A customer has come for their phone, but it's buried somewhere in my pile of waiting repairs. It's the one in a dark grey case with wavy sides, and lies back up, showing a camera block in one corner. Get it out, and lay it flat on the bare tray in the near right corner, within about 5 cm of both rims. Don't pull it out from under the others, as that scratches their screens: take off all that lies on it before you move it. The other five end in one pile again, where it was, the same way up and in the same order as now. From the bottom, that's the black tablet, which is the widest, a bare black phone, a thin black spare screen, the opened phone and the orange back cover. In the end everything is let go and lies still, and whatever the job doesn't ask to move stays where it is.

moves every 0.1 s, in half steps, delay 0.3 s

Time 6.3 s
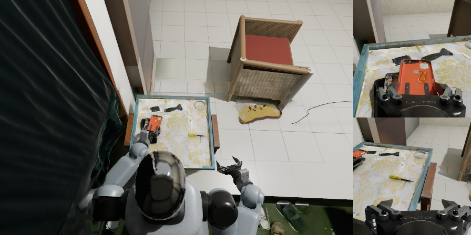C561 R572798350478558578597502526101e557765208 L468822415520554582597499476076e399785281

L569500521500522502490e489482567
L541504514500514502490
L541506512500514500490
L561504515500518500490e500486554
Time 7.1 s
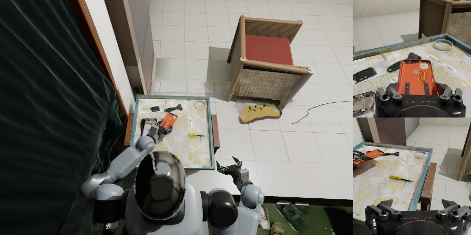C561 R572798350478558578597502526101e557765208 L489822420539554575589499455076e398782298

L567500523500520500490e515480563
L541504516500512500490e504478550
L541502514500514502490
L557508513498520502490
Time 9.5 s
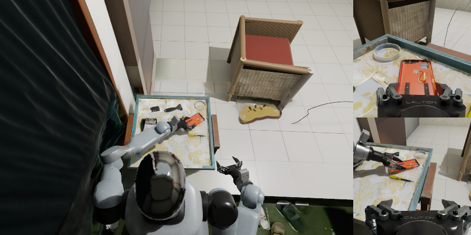C561 R572798350478558578597502526101e557765208 L535836430570554547556499417076e420771334

L500502500500500500523
L500500500500500500509
hold
hold
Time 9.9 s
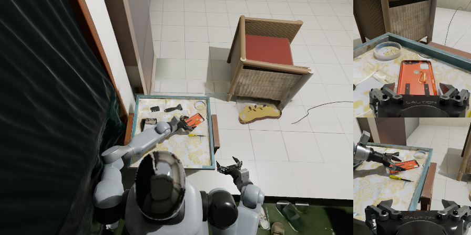C561 R572798350478558578597502526101e557765208 L534838431570554547556499417096e420771334

hold
Le511520481
Le524540463
Le534546456
L500496504e540544454
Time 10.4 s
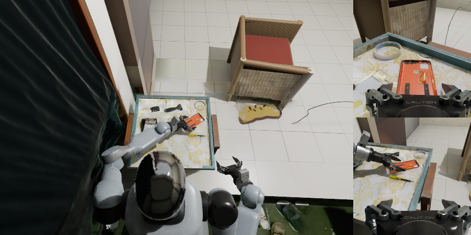C561 R572798350478558578597502526101e557765208 L534838430569554547556500417100e421772333

L496502500e548546450
L494510496e556548443
L490510498e564546443
L488510501e570542443
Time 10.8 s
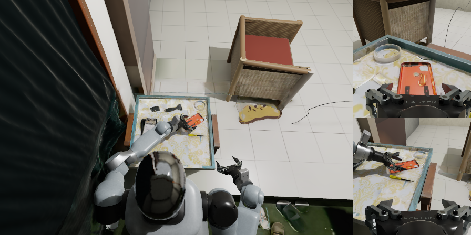C561 R572798350478558578597502526101e557765208 L536836431570554547556501417100e426779327

L484514501
L484516499
L486518497
L492512494
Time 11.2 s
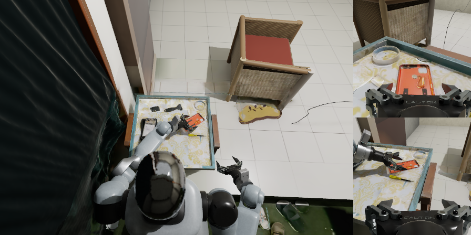C561 R572798350478558578597502526101e557765208 L536836431571553547556500417100e435785320

L494508500
L494504502
L498504500
L496504498
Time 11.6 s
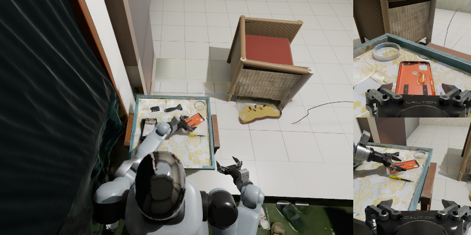C561 R572798350478558578597502526101e557765208 L535837430570554547556499417100e437786317

hold
hold
hold
hold
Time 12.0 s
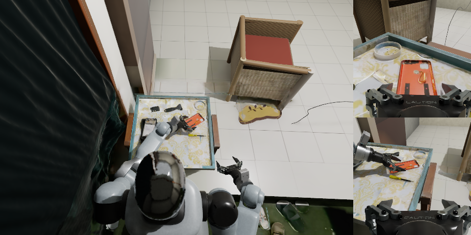C561 R572798350478558578597502526101e557765208 L534838430570554547557499418100e438787317

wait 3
L500474500
L500448500
L476426497502494500500
L452424492502486498500e441504479
L437452487504480498500e434508463
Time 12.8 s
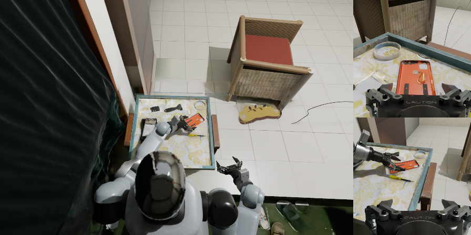C561 R572798350478558578597502526101e557765208 L534835430569555547557499418100e436787316

L435480479504480500500
L437496473502480500500
L460490490502488500500
L460490490502488498500e465500476
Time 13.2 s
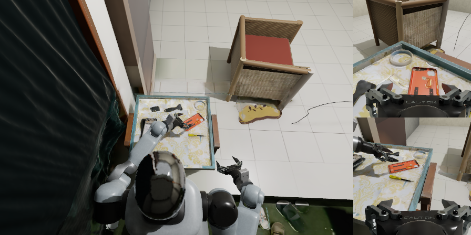C561 R572798350478558578597502526101e557765208 L524824428564554555566500425100e428788311

L441494487502482498500e456502462
L429504477502480500500
L461496486502488498500
L457494488502486500500
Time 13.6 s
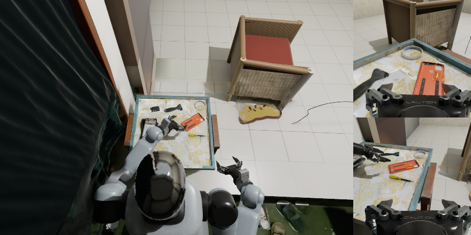C561 R572798350478558578597502526101e557765208 L513824425557553563574500433100e422790302

L441492487502480500500e468498463
L431500479500480498500e460496458
L459496488502488500500
L459498486502486500500
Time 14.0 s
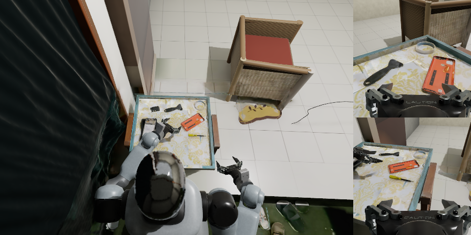C561 R572798350478558578597502526101e557765208 L501824422548552570582500443100e418792293

L441494485502482498500e478496463
L429498481500480498500e470494457
L456494492502488500500
L459496488502488500500
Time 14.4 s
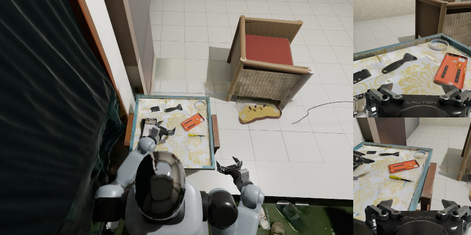C561 R572798350478558578597502526101e557765208 L490824419540552576588500453100e414792285

L439498485502480500500
L429500479500478498500e476490461
L459496488500486498500e471488485
L460496490502488502500
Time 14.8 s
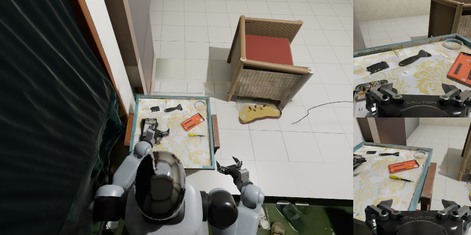C561 R572798350478558578597502526101e557765208 L479824416531551580593501464100e410791278

L459498486502488500500
L453502486500486498500
L462498492502488498500
L470498491502490500500e478490493
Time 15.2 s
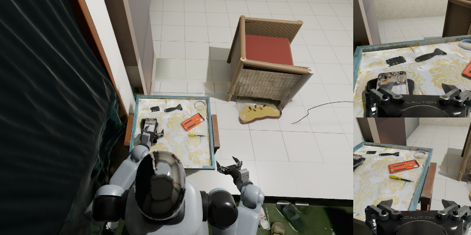C561 R572798350478558578597502526101e557765208 L468824413521551584597500475100e407789272

L482498495e472488505
L490498496500498500500
L488498497500496498500
L484500495
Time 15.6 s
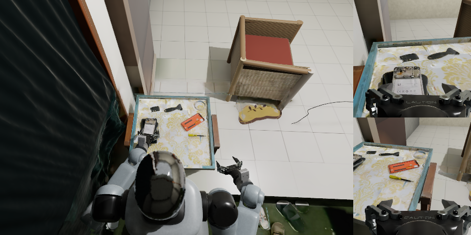C561 R572798350478558578597502526101e557765208 L460824411514550585599500483100e405788268

L484500497500494500500e480490503
L484500497e478490507
L490498496500498500500
L490500496500496500500
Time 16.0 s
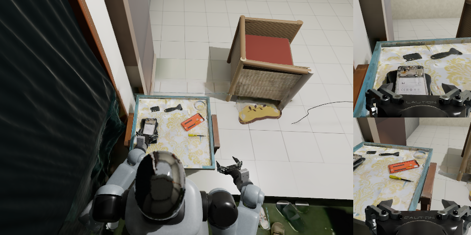C561 R572798350478558578597502526101e557765208 L458824410512550586599500486100e403787267

L494500498
Le490496504
Le488494507
hold
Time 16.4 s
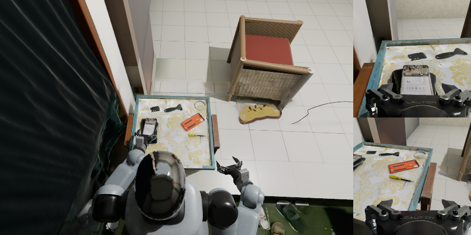C561 R572798350478558578597502526101e557765208 L455824409510550586599500489100e401786268

hold
hold
hold
hold
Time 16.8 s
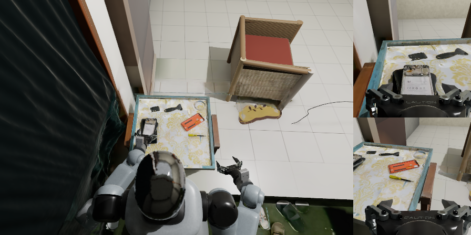C561 R572798350478558578597502526101e557765208 L455824409509550586599500489100e400786269

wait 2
L500514510498500500500
L501528518494500500500
L499526512494500500500
L498524508e489494521
L500528508e487494523
L496522506
L498514500498500502460
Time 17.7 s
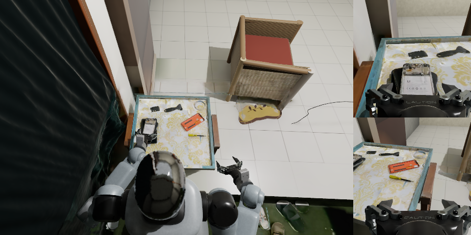C561 R572798350478558578597502526101e557765208 L455826412510552585599500489100e401786271

L498504500498500500460
L498504500498500500460
L498502500500500500460
L498502500500500500460
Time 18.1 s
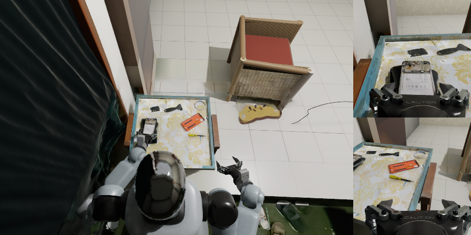C561 R572798350478558578597502526101e557765208 L456829413510552585599500489083e399785274

L498502500500500500460
L498494500
L498486500
L498472500
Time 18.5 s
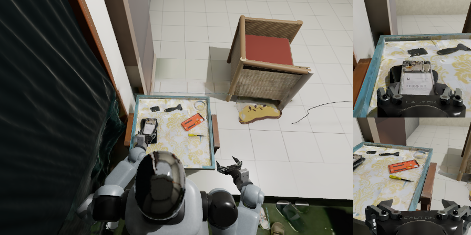C561 R572798350478558578597502526101e557765208 L456829413510552585599499489074e399785274

L500462502e479488515
L502470502e481488515
L504482504
L506494500
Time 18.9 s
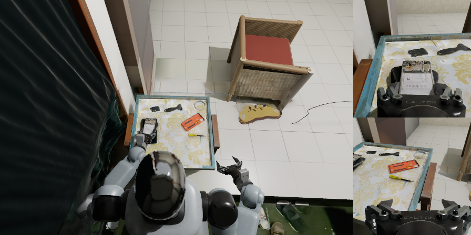C561 R572798350478558578597502526101e557765208 L455828413510553584599500489074e398785274

L504494502
L504494502
L504494502
L502494502
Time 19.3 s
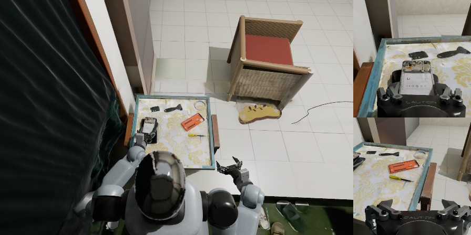C561 R572798350478558578597502526101e557765208 L455825413510553584599500489074e396784275

L502496502
hold
hold
hold
hold
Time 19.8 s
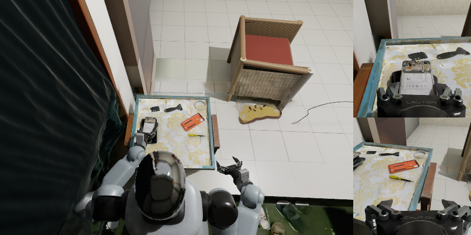C561 R572798350478558578597502526101e557765208 L455825413510553584599500489074e396784275

L522500505
L545500512
L563502515498498500490
L565506517
L569504519e536514548
L563506519e532508551
L567506519500498502490
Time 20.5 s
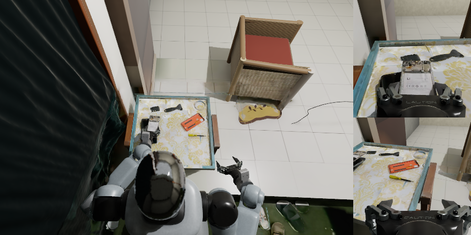C561 R572798350478558578597502526101e557765208 L465824416509553585599499490074e403788280

L571508517
L561526513e536506540
L541536512e520498537
L530542509
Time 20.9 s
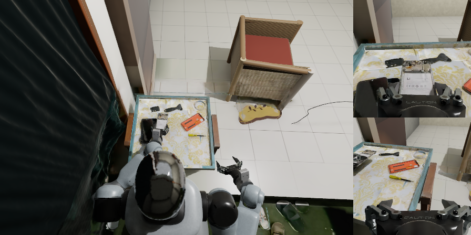C561 R572798350478558578597502526101e557765208 L480823420508552585600499491074e412791289

L526534507
L514520505
L504522502e495494518
L500522502e489492521
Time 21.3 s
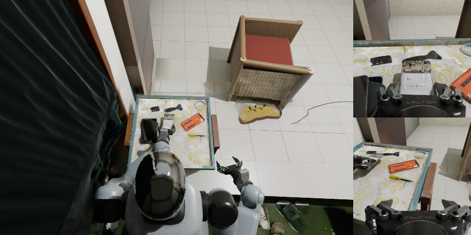C561 R572798350478558578597502526101e557765208 L488828422508553585600499491074e418791295

L494526500
L496524498
L498520500
L498520500
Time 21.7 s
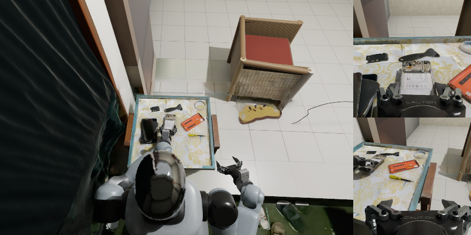C561 R572798350478558578597502526101e557765208 L491832423508552585600499491074e418791298

L498520500
L498514498e495494512
L500510498500498500528e493494514
L496504502500498502528
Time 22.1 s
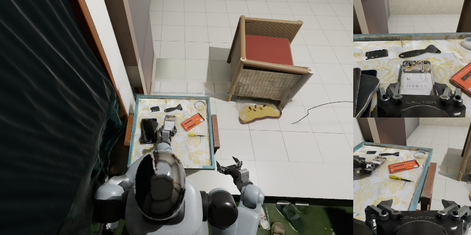C561 R572798350478558578597502526101e557765208 L490836423508553585600499491074e418791298

L496506500498500502524
L498510496498500502509
L498510496
L498508498
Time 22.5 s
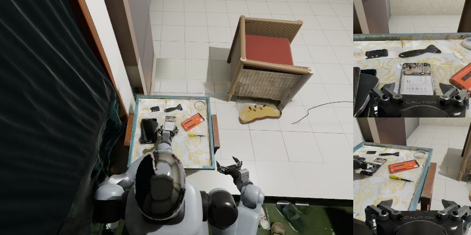C561 R572798350478558578597502526101e557765208 L491836423507552585600499492095e417790300

hold
hold
hold
L496476498
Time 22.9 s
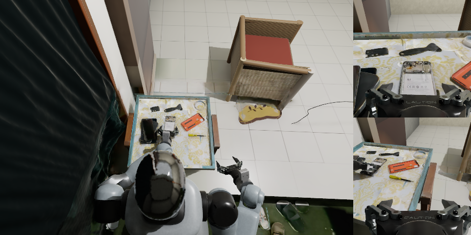C561 R572798350478558578597502526101e557765208 L490837423507553585600500492100e417790300

L494450498
L464434490500492498500
L433436479500484498500
L425464475500482498500
L435484477502484496500
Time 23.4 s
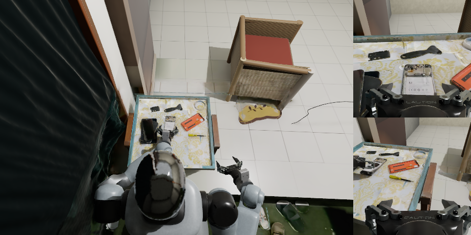C561 R572798350478558578597502526101e557765208 L490833422506553584600501492100e417790299

L433496475500486498500e467494471
L435496477498486500500e469492475
L441492483500486500500
L455496484500490498500
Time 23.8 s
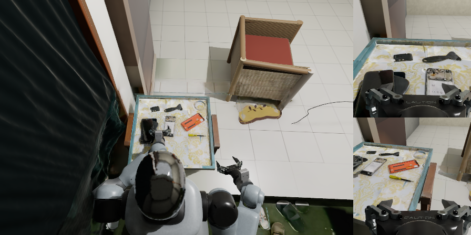C561 R572798350478558578597502526101e557765208 L474826417496554584600500505100e411789292

L461498488500492498500
L470494493502494498500
L478496493500494498500
L480498493
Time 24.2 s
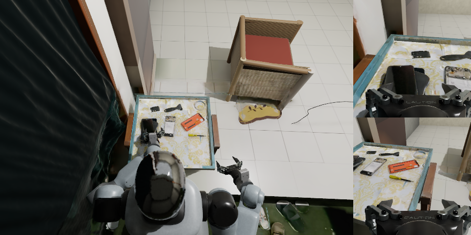C561 R572798350478558578597502526101e557765208 L463826413488554583599500514100e406788288

L484496495500496500500
L484496495
L488496497500496498500
L484496497
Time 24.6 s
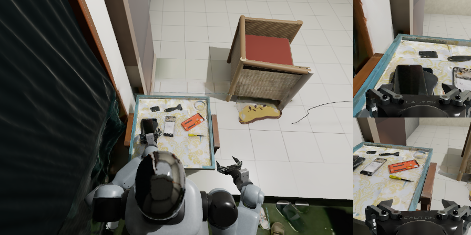C561 R572798350478558578597502526101e557765208 L458826411486554583599500517100e404788286

L486498497502496500500
L490498498
hold
hold
